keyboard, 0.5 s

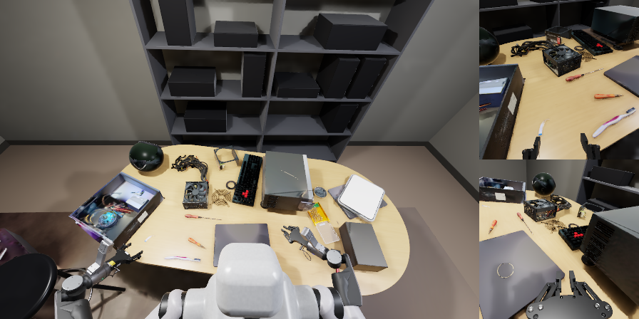R 269 1007 422, -71 30 64, 63 -15 76, 13. L -479 1024 320, 39 56 73, 88 2 -48, 70. Camera 1172, 2 74 67, 100 -3 0

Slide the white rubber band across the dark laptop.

R> a25 f14 w4 i2 q4 l5 x1
